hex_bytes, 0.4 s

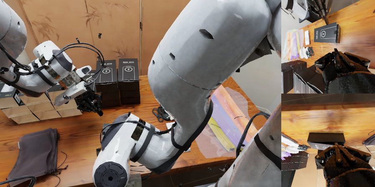R -98 643 355, -11 77 63, -99 -1 -17, 0. L -174 615 498, 51 83 -23, -86 49 -15, 1. Camera 720, 0 70 71, 100 0 0

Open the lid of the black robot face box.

8A88BE8398E47FA902FFF8057FF7FF800800800FFF
